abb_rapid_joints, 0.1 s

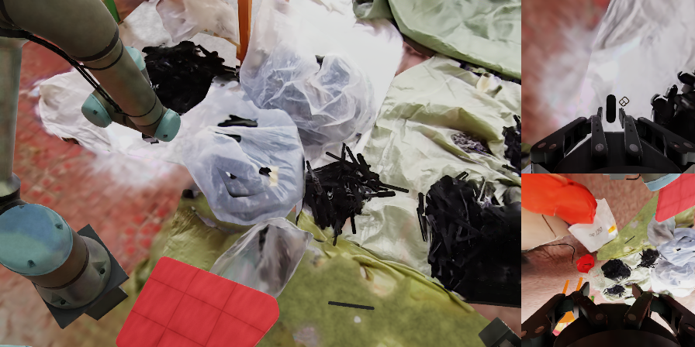R joints 45 -128 111 -95 -71 -40, 369 -342 593, 47 0 -88, 1 100 0, 87. L joints 113 -49 127 -168 -91 60, 368 588 14, 0 0 -100, 59 81 0, 37. Camera 119 -177 1101, 32 37 -87, 75 -66 0
T_ROB_R: MoveAbsJ [45.2,-127.9,111.1,-94.8,-71.1,-39.6], vmax, fine, tool0;
T_ROB_R: g_MoveTo 87.2;
T_ROB_L: MoveAbsJ [113.2,-49.0,127.0,-168.0,-90.7,59.9], vmax, fine, tool0;
T_ROB_L: g_MoveTo 36.5;

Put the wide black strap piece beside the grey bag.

T_ROB_L: MoveAbsJ [113.2,-48.5,126.9,-168.3,-90.7,59.9], vmax, fine, tool0;
T_ROB_L: g_MoveTo 36.1;
